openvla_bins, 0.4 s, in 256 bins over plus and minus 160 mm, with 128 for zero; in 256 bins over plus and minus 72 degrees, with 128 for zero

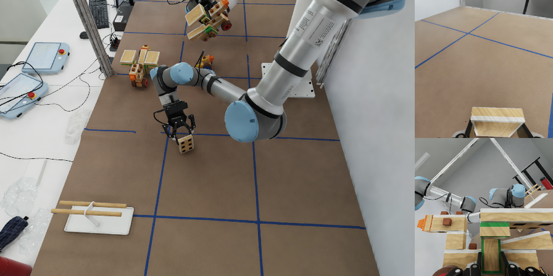R 4 -578 1291, 10 84 -53, -77 40 50, 31. L -97 11 1138, 31 92 22, -89 37 -26, 63. Camera 1007, 0 -58 -82

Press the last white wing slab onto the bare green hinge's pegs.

128 128 128 128 128 128 0 112 88 119 139 153 151 69
